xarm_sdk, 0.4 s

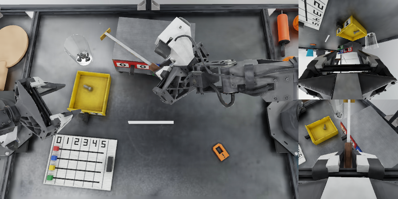R 106 -22 173, 40 54 -74, 80 -61 -1, 17. L 40 221 131, 44 -61 -66, 81 58 1, 79. Camera -127 -1 688, 29 1 -96, 0 -100 -1
right.set_servo_cartesian([106.3, -22.3, 173.3, -179.3, -41.9, 52.2])
right.set_gripper_position(180)
left.set_servo_cartesian([39.9, 221.2, 131.4, 179.0, 48.8, 124.9])
left.set_gripper_position(836)

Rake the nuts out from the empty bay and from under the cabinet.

right.set_servo_cartesian([56.2, 6.9, 183.7, -180.8, -43.4, 41.2])
right.set_gripper_position(0)
left.set_servo_cartesian([39.9, 221.1, 131.6, 179.1, 48.8, 125.0])
left.set_gripper_position(840)
